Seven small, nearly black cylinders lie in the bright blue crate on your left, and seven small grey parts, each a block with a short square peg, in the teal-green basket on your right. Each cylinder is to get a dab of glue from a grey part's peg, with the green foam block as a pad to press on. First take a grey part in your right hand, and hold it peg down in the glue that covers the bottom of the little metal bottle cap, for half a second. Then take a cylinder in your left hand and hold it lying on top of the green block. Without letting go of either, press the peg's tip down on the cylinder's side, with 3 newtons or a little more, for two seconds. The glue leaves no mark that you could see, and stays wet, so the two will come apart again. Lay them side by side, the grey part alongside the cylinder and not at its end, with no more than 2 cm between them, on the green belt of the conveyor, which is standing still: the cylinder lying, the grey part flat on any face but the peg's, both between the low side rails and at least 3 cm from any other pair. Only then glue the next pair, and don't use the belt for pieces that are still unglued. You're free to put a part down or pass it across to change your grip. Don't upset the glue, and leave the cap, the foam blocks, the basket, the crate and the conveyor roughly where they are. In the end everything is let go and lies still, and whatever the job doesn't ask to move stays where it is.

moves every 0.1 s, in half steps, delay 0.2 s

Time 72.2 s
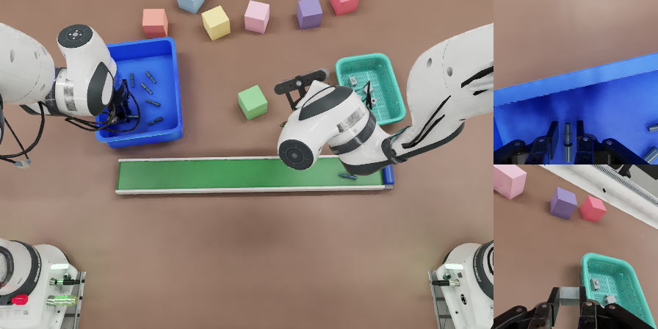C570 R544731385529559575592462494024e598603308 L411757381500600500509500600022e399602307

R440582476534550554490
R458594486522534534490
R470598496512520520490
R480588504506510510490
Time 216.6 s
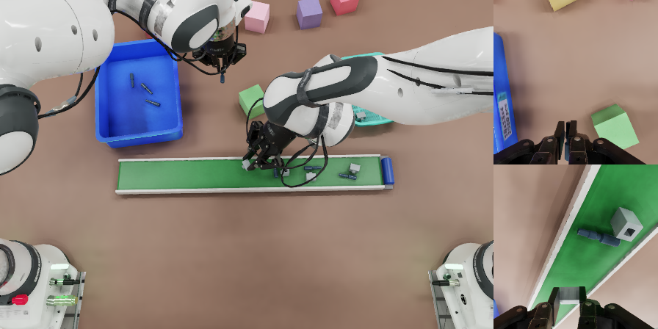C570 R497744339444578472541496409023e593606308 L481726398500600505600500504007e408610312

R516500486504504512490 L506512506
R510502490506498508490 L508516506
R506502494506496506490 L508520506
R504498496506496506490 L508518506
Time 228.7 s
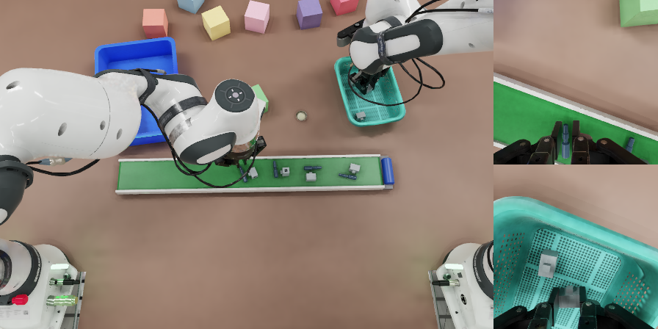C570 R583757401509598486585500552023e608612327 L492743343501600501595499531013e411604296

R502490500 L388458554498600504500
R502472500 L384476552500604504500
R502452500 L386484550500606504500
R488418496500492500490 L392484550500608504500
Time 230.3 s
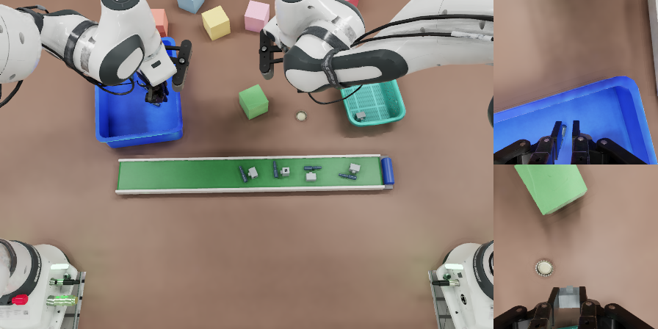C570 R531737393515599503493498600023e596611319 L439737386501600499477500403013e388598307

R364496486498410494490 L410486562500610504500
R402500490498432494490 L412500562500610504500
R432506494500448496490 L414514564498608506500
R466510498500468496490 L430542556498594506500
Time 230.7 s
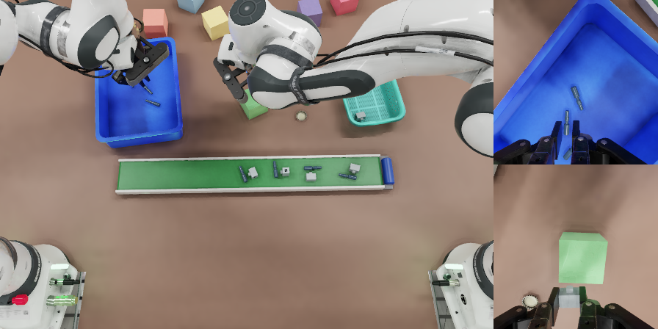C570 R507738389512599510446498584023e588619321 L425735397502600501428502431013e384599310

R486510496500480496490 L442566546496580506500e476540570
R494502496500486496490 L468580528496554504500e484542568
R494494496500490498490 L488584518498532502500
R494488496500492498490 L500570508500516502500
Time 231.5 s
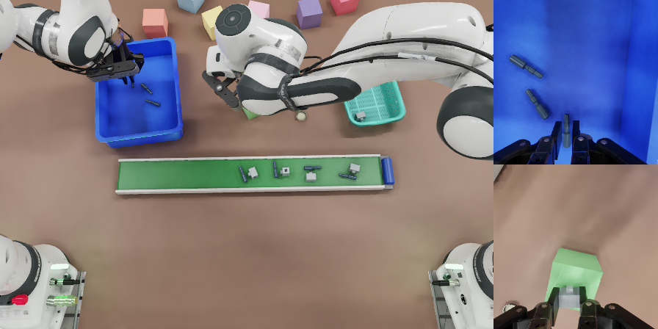C570 R501742389512599512433499575023e585624323 L412753406501600499402501480013e379607325

R498490494
R502492496
R506494498
R506496498
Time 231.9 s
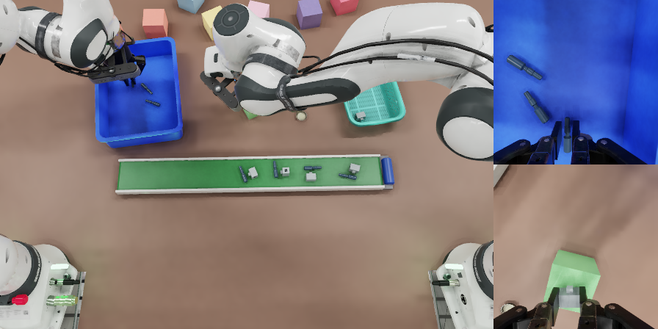C570 R500741389512599512431499573023e585624322 L412754406502600499402501481013e379608326

R506496498
R504496498
R504496500
R504496500
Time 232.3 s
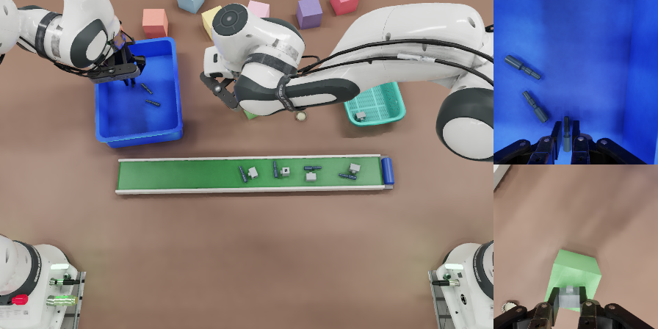C570 R500741389512599512431500573023e584624322 L412753407501600500402500482013e379608326

R504496500
R502496500
R502498498
R502498498
hold
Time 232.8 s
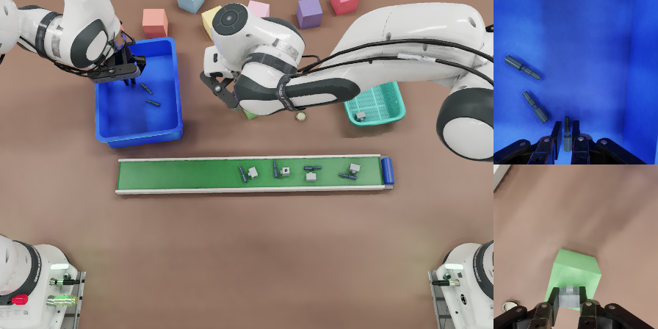C570 R500741389512599512431500573023e585624322 L412753407500600500402500483013e379608326

hold
hold
hold
hold
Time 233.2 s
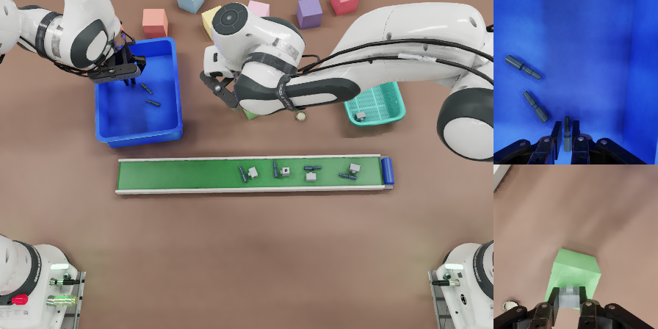C570 R500740389512599512431500573023e585624322 L412753407500600500402500482013e379608326

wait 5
R500502502
R498504504
R498510504
R496514506
R496516508
R494520508
R494520510
R494520510
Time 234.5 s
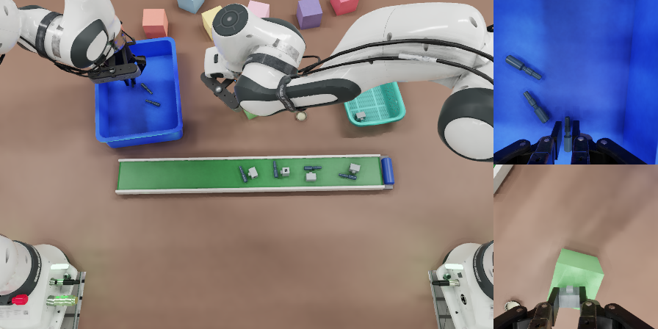C570 R501741388513598512431501573023e585623322 L412753407500600500402500482013e379608326

R492520510500500502526
R492518510502500502526
R490518512502500502526
R490518512502500502518
R490516510500500502507
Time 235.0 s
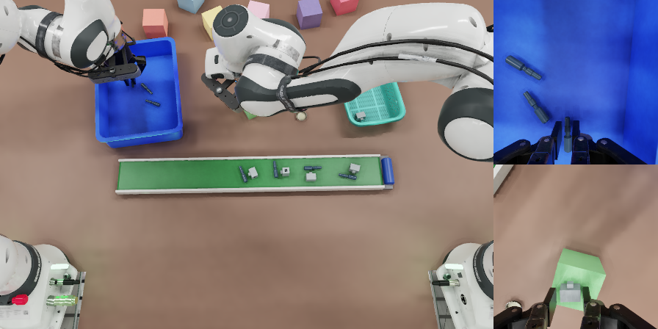C570 R501741388513598512431501572037e585624322 L412753407500600500402500482013e379608326

R490514508
R490508508
R492502508
R494498506
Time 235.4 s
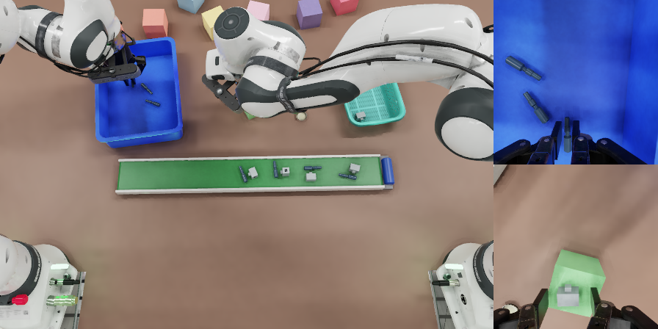C570 R501744389513599512431500572049e584625323 L412753406500600500402500482013e379608325

R496496502
hold
R502498496
R502494496
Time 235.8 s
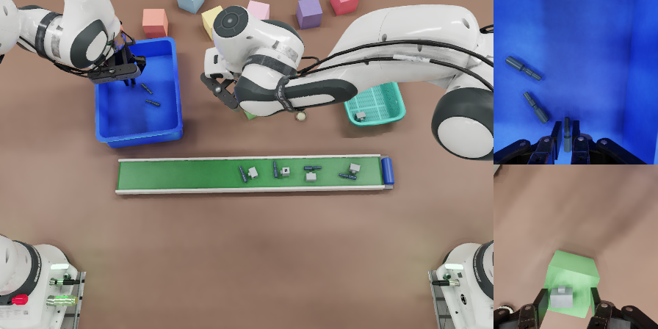C570 R500743390512599512431499573049e584626323 L412753406500600500402500482013e379608325

R502492496
R504480494500504500500
R506470494498508500500
R508462492494532504500
R508458490490556510500
R508460488488586514500
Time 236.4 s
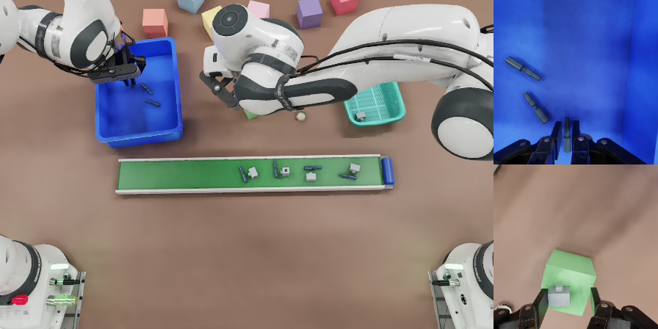C570 R500742391512599512432499574049e584626323 L412753406500600500402500482013e379608325

R512466488488606516500
R514474488492618510500
R512480486494624504500
R510482484496628498500
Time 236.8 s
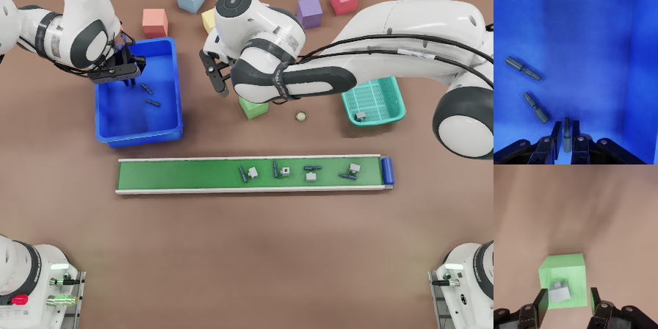C570 R500739391508600504474498597049e584625323 L412753406500600500402500482013e379608325

R502484482496630496500
R498488484494630494500
R496492486492630496500
R494498492492630496500
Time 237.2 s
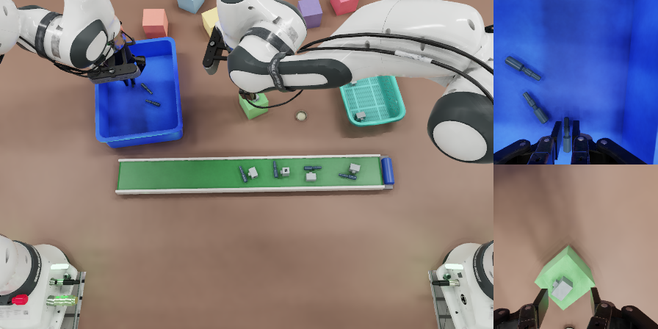C570 R502737390510599498538498592049e583626322 L412753406500600500402500482013e379608325

R492500494490630496500
R492502494488630498500
R490500494488630500500
R492498494486628500500
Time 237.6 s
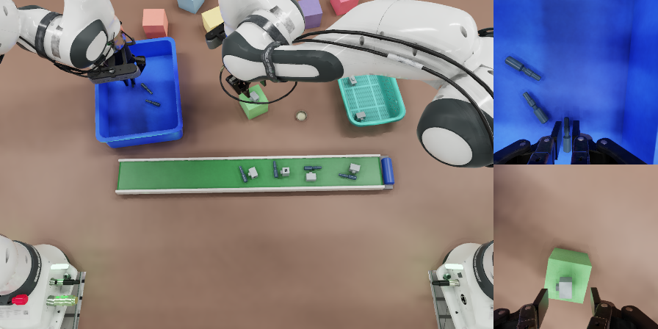C570 R502736390508599489587498549049e581628322 L412753406500600500402500482013e379608325

R494496492484626502500
R494496494474618504500
R496496494464608510500
R502500496448594520500
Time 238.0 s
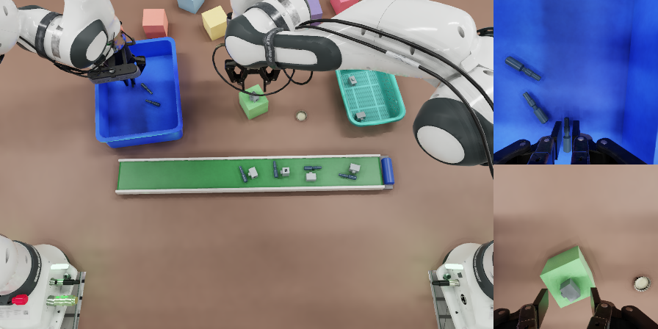C570 R501737390500598481600499496049e581629324 L412753406500600500402500482013e379608325

R508500498436584530500
R510500500434574538500
R508498500436568542500
R502498496450554536500
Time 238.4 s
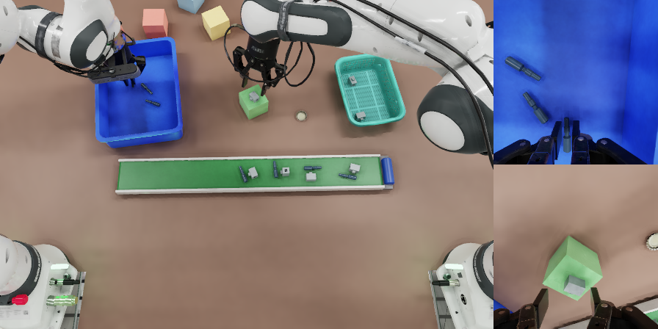C570 R501737390479591463588501452049e586630328 L412753406500600500402500482013e379608325

R496498490462540528500
R490500484476524520500
R484504484488514514500
R486506486494508510500
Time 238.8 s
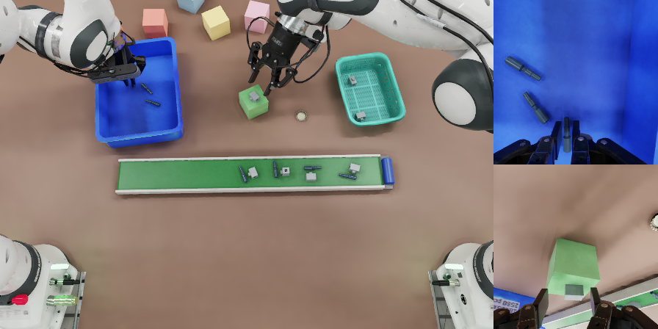C570 R504740391455575452572499431049e593633336 L412753406500600500402500482013e379608325

R488508490496506508500
R492506494498506508500
R494504496498506508500
R494502498498506508500
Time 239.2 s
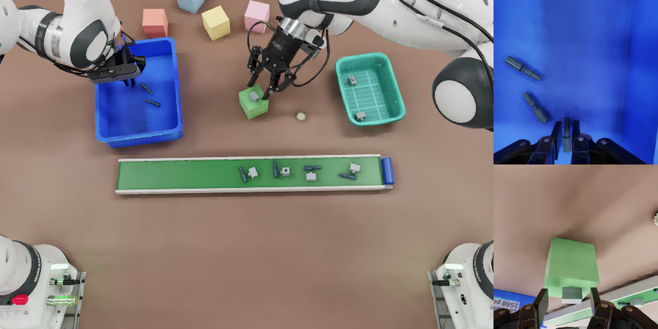C570 R503742390453573450571498429049e594634337 L412753406500600500402500482013e379608325

R494498498498506508500
R494496498498506508500
R494494498498506508500
R494494498498506508500
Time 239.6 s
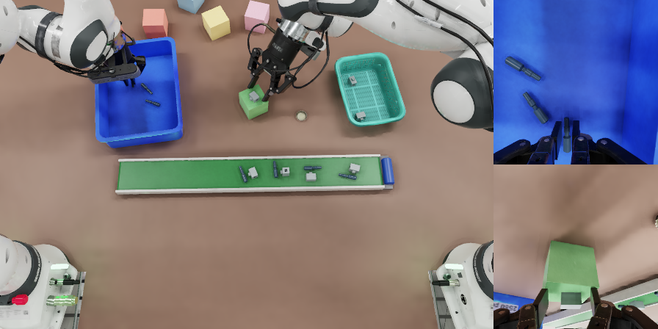C570 R503743389453573450571497429049e594635337 L412753406500600500402500482013e379608325

R496494498498504506500
R500494498
R502494498
R502494498
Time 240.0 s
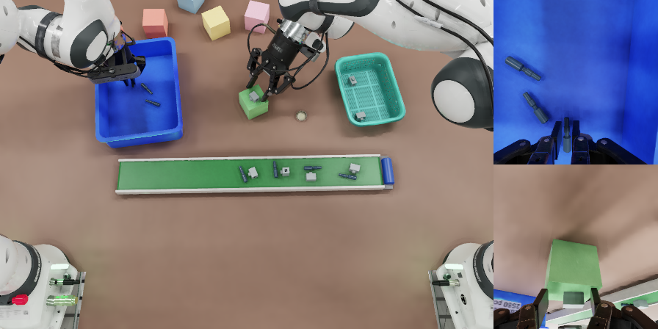C570 R502743390450571451569499428049e594635337 L412753406500600500402500482013e379608325

R502494498
R502494498
R502494498
R502494498
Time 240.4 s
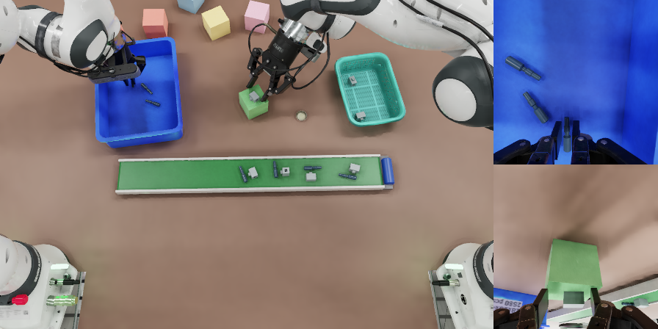C570 R502743390449571451569499428049e595635337 L412753406500600500402500482013e379608325

R502496498
hold
hold
hold
hold
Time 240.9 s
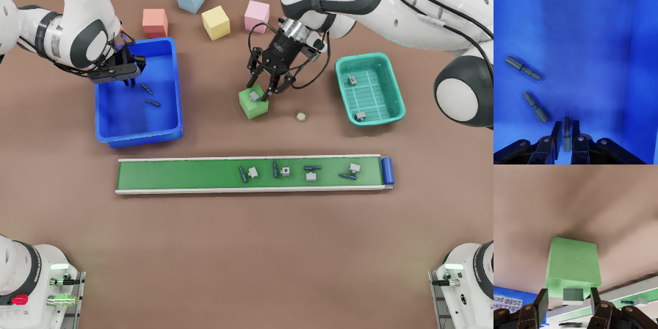C570 R502742389449571451569499428049e595634337 L412753406500600500402500482013e379608325

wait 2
R500500500 L500502500
R500498500500502500500 L502504500500496500500
R500498496500508500500 L502508500500494500500
R500496494500514500500 L504512500500492500500
R500496490500516500500 L504516500500494500500
R500496486500516500500 L504520500
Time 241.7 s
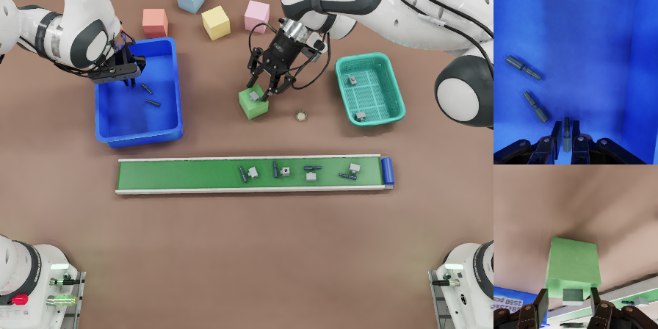C570 R502743390448571452567500426049e595633337 L412753406500600500402500480013e380608325

R500496486500512500500 L504522500
R500498488500508500500 L502526500
R500498492498504500460 L502526500
R498498496498502500460 L502524502
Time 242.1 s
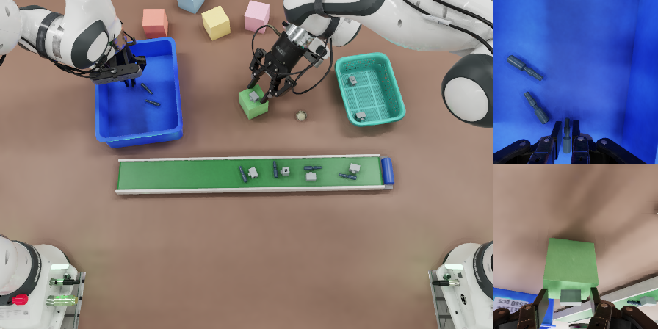C570 R503743388445571456562500422049e596630335 L412754406500600499402500479013e380608325

R496496498498502500460 L504522502
R494496500500502500467 L504518504
R494496500500502500478 L504518504
R496496500500502500478 L504516506
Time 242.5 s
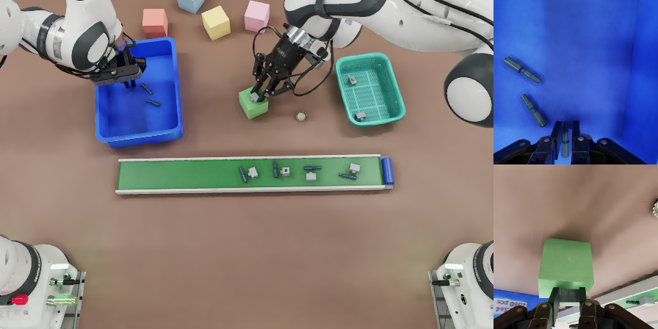C570 R503743388445571456562500422023e596629335 L412755405499600499402499479013e380608326

R496492500498502500478 L504516506
R498488500 L504516506
R502474498502500496490 L504512506
R506462496504498492490 L504508506
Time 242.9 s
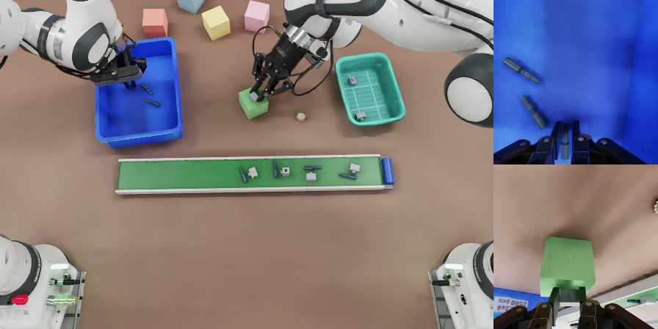C570 R502742388444571456562500421023e596628334 L412756405500600499402500478013e380609326

R522458492516492476490 L500504504
R538462488528486462490
R556476484544478444490 L500498504
R564488480556474436490 L500496504
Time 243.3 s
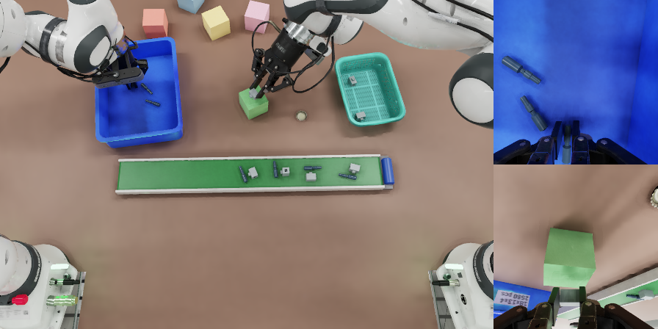C570 R503738388447574458563501422023e596625332 L412757406500600499402500478013e381610327

R570496478564474432490
R574500480568474434490
R578500482570474438490
R580498486572472440490
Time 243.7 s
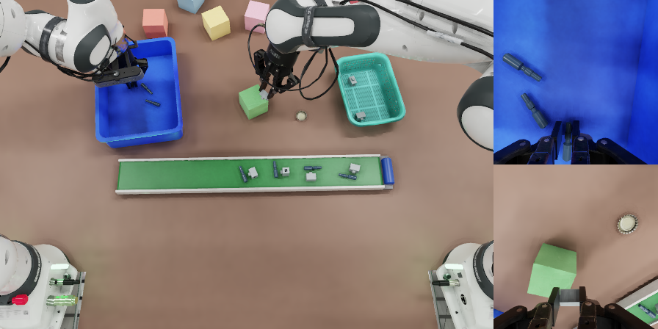C570 R510735386477595477573501432023e591615320 L412757406500600500402500478013e380610327

R580496490572472444490
R574494492572472448490
R568492494572474454490
R564492496572474460490
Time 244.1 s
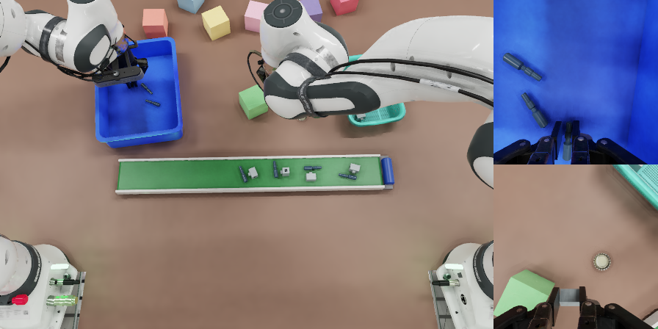C570 R522736382512598517583499445023e587608303 L412757406500600500402500478013e380610327

R556506498568476466490
R548520498564476470490
R534540506550482478490
R518556516538486484490
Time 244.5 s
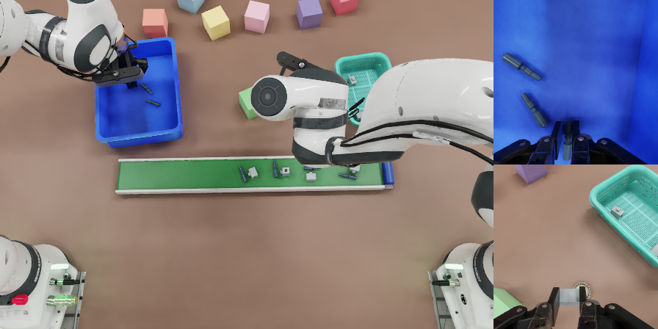C570 R532738379526582550589499455023e583606292 L412757406500600500402500478013e380610327

R502558528526490490490
R492552538520492492490
R486538540516494496490
R478522540516494496490
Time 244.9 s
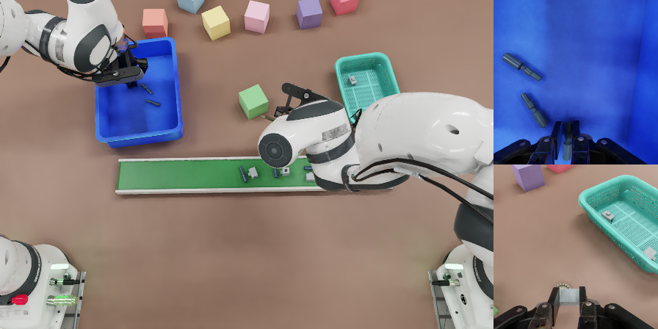C570 R537747375528575559591499458023e578609287 L412757406500600500402500478013e380610327

R474508540516494498490
R474500538514494498490
R474494536514492498490
R474492536514492498490
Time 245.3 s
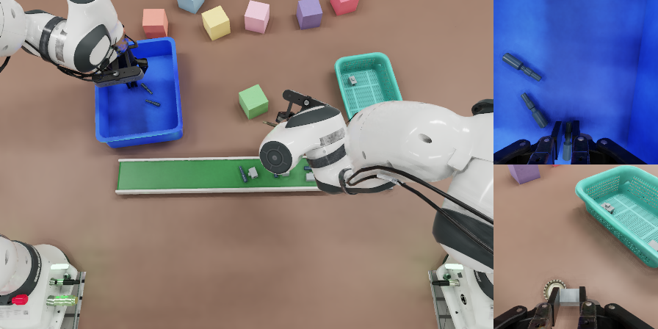C570 R538753376529575560591498458023e574613287 L412757406500600500402500478013e380610327

R474490536514494498490
R476490536514494498490
R476490536514494498490
R478494532512496498490
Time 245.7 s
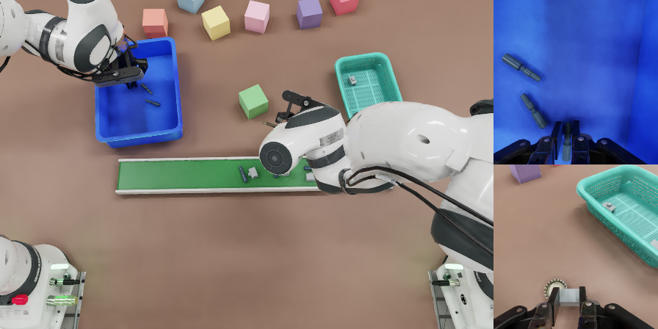C570 R537752376529574561591499459023e573614287 L412757406500600500402500478013e380610327

R486498522508498498490
R492500512
R500500506
R504496500
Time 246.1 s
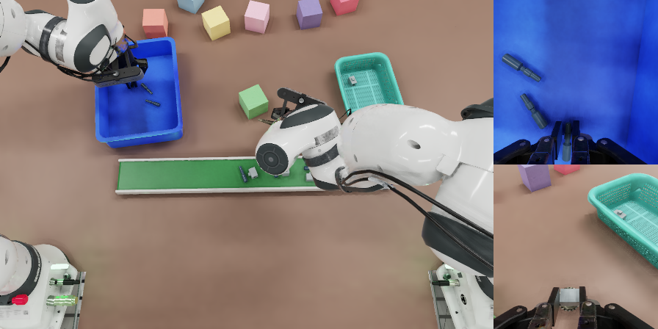C570 R534752380528571564592500460023e572615287 L412757406500600500402500478013e380610327

R506494498
R504494496
R504494496
R502494496
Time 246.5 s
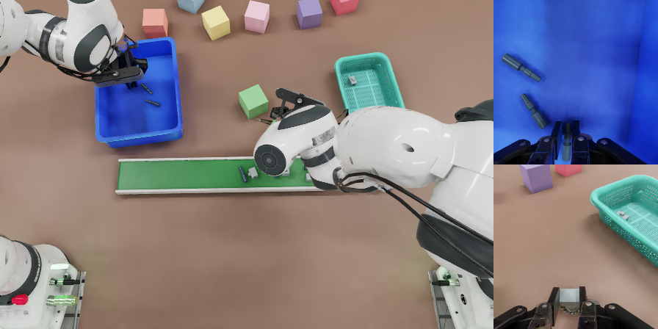C570 R534752381528570565592500461023e570617287 L412757406500600500402500478013e380610327

R502496496
R502496494
R502496494
R502496494
R502496496
R502496496
R504498494
R504500494
R506502494
